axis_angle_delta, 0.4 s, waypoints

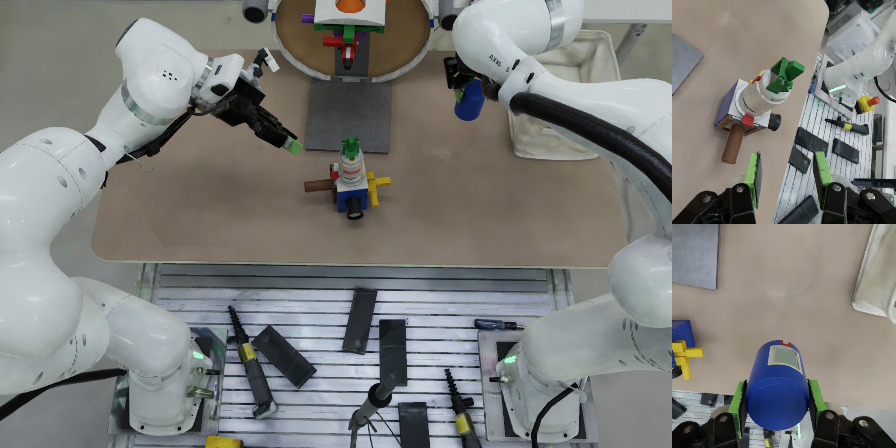R 440 -220 285, 0 0 -100, 15 -99 0, 51. L 349 122 245, -18 -75 -64, -78 -29 56, 47. Camera -245 18 1165, 42 2 -91, 2 -100 -1

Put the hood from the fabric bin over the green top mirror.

right position: -4.5 14.2 2.7; rotation: -0.01 0.02 1.00 12.0; gripper: 1.2
left position: -0.3 2.8 -0.9; rotation: -0.60 -0.79 -0.10 27.0; gripper: 4.7
